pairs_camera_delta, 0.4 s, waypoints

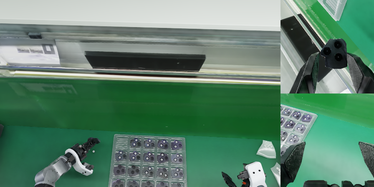R 322 261 836, -31 -34 89, 94 -26 23, 82. L -186 193 959, 56 -39 74, -60 42 68, 40. Camera 1013, -1 -50 -87

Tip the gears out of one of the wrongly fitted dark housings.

R: position x=+0 y=+0 z=+0 | L: position x=+23 y=-11 z=-9 rotation rx=-20.1 ry=+13.9 rz=-25.2 grip=-6
